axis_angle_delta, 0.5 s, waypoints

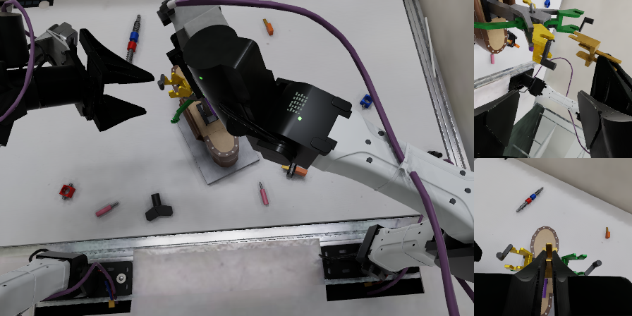R 312 17 344, 88 38 -28, 43 -89 13, 7. L 273 115 299, 38 -78 -49, 30 -40 87, 71. Camera -30 -28 804, 33 -1 -94, -7 -100 -1

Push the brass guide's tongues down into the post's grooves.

right position: 1.1 0.5 -2.7; rotation: 0.96 0.00 -0.28 7.4; gripper: 0.0
left position: 0.3 -0.2 0.1; rotation: -0.94 0.34 0.01 1.6; gripper: 7.2
